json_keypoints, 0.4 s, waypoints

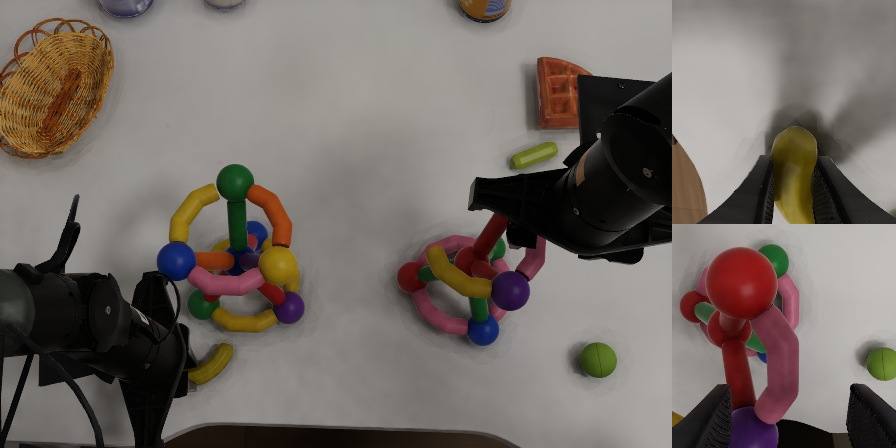R 222 -164 194, 8 6 -100, -13 -99 -7, 50. L 135 165 18, -4 -21 -98, 100 7 -6, 16. Camera -2 4 805, 36 1 -93, 2 -100 -1
{"right": {"points": [212.1, -170.7, 313.3, 226.1, -129.5, 196.1, 217.2, -198.6, 191.6]}, "left": {"points": [140.2, 189.9, 135.3, 153.5, 166.0, 17.1, 117.2, 163.4, 19.1]}}

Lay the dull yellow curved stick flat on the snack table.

{"right": {"points": [212.3, -170.9, 313.3, 226.1, -129.5, 196.2, 217.2, -198.8, 191.6]}, "left": {"points": [138.8, 192.2, 169.8, 145.3, 168.8, 51.7, 120.5, 167.0, 53.3]}}
